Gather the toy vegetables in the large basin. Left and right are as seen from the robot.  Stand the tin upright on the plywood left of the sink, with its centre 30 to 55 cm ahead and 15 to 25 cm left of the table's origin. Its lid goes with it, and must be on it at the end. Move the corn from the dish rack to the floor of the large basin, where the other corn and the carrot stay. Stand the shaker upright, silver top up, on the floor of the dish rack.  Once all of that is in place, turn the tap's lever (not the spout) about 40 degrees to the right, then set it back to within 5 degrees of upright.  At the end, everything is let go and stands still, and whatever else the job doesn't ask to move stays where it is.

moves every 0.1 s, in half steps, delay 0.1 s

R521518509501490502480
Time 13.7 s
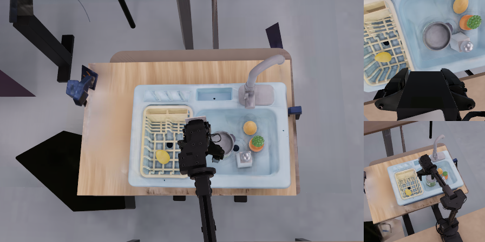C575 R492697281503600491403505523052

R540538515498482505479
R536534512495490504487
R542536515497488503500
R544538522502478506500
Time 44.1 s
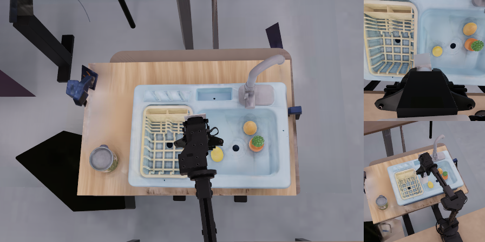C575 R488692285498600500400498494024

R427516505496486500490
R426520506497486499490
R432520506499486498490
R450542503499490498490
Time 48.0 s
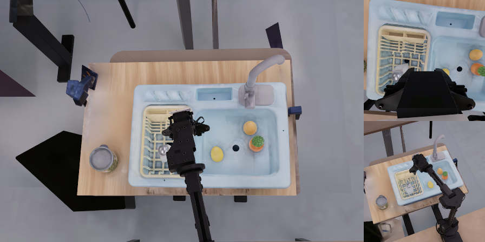C575 R484694295497598521401499489032

R572486529524510502500
R567488524522508502500
R567494526520510503500
R569496530520510503500
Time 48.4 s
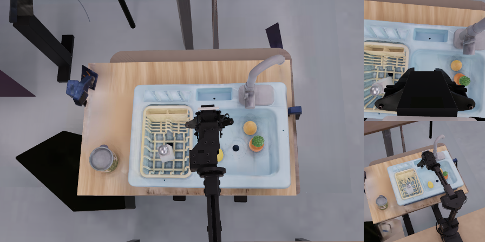C575 R497693300498593536400501493032

R567498526518510504500
R568506528520512503500
R572512533523512504500
R551510522514510503500
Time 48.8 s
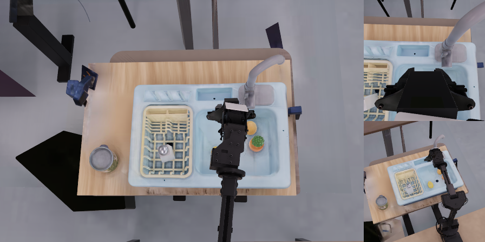C575 R509690306499586552400500497032

R540522522505508502500
R532528529
R530530529
R521520518
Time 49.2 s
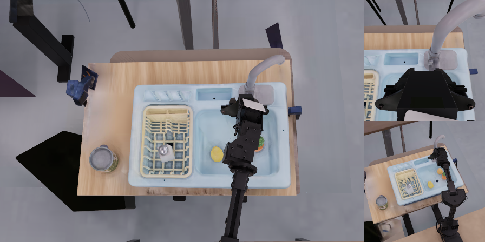C575 R516695310500583555400499501032

R513514517
R509514518504500500500
R509516518
R507514512
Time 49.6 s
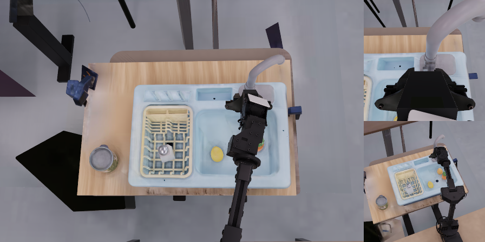C575 R518698314500583556400499501032

R505514509
R508512510
R505506509
R498498505
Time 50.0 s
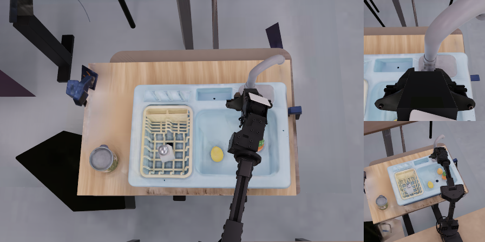C575 R518700315500583556400499501032

R492490503502498499500
R495490504504496499469
R499492503502498499469
R503496501500500500482
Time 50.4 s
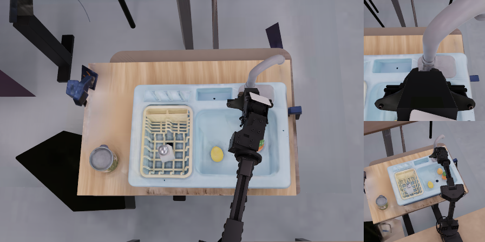C575 R518700315500583556400499501014

R500498500500500500492
R499494503503500501492
R500496500501500502492
R503496501
R502496499
hold
R501496502
R501496502
R501494502
R501494502
R501494502
R503496501
R503494501
R503496501
R503496501
R503496501
R509500501499500515492
R517502500498502530492
R522498502501504538492
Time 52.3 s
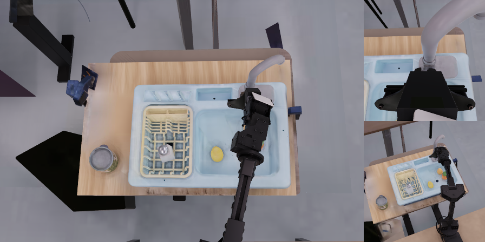C575 R519700315494582557400493501009

R526498501501506538492
R523500500501504538492
R520498501501504538492
R520500501501504538492
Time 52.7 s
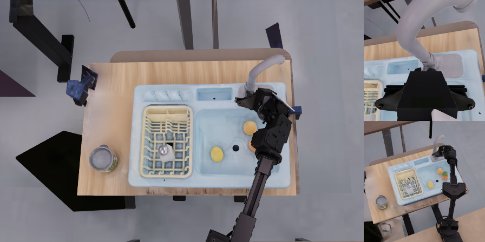C575 R520700315473578557406467501009

R522502501501504538492
R522500501502502533492
R519502499500502530492
R518502502499502522492
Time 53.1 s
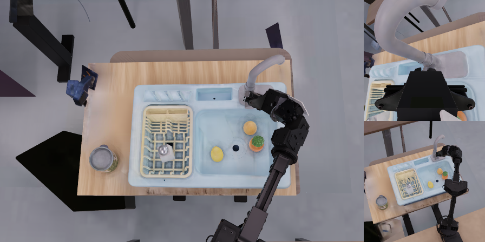C575 R522700315455569557416445500009

R517502500501504515492
R509498501503502508492
R500492500501500504492
R500494500
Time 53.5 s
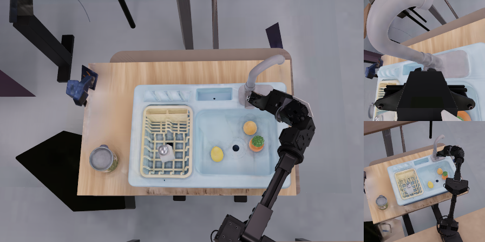C575 R523700315450565557421438500009

R503496501
R503494501
R503496501
R503496501
R503496501
R503496501
R503496501
R503496501
R503496501
R501494502
R503496501
R503496501
hold
R503494501
R498488501503500486492
R496482501507500472492
R492484501506500464492
R492488503503502463492
R491488503504502464492
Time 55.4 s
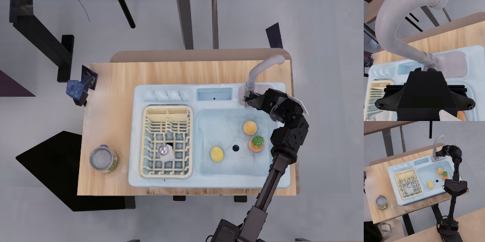C575 R522700315460572557413451500009

R488492502504500464492
R491490503504500464492
R489490504505500466492
R488494502503500467492
